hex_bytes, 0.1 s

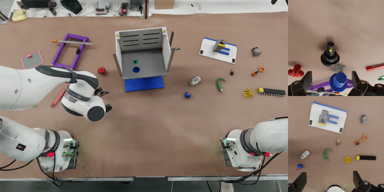R 580 449 574, 1 99 -13, 100 -2 -5, 86. L -336 846 333, -43 72 55, -80 -1 -60, 76. Camera 935, -1 94 35, 100 1 0

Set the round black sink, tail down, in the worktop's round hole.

80080080080080080000082380380980B7FA82C1FA
